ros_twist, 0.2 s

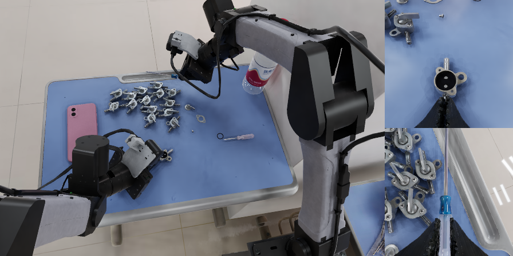R 471 -51 48, 16 52 -84, 93 -37 -6, 11. L 252 53 14, 41 -72 -56, -86 -50 1, 4. Camera 32 56 634, 43 -16 -89, -18 -98 9

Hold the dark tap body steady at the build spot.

right_twist: {linear: {x: 0.129, y: 0.042, z: -0.049}, angular: {x: 0.12, y: -0.10, z: 0.95}}
right_gripper: {position: 0.000}
left_twist: {linear: {x: 0.000, y: 0.000, z: 0.000}, angular: {x: 0.00, y: 0.00, z: 0.00}}
left_gripper: {position: 0.000}
